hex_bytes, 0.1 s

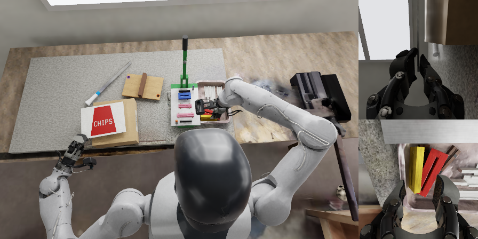R 162 943 374, -25 97 -2, -4 1 100, 47. L -473 923 244, 38 2 92, -1 100 -2, 3. Camera 1015, -1 94 34, 100 1 0

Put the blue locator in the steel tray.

85583878E8008008009AE800800800800800800FFF
